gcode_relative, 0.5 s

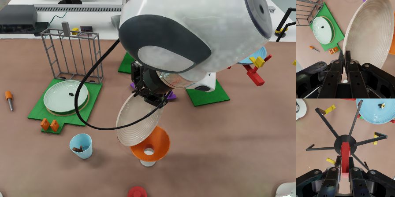R 397 -559 582, 0 0 -100, 94 34 0, 11. L 213 16 345, 39 41 -82, -61 -56 -57, 3. Camera -134 6 728, 65 -4 -76, -2 -100 3

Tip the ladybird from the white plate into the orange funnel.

T1 G91 G1 X0.3 Y0.1 Z0.0 A0.0 B0.0 C0.0 S0.0
T2 G91 G1 X22.0 Y28.4 Z7.4 A-11.2 B9.7 C0.0 S0.3
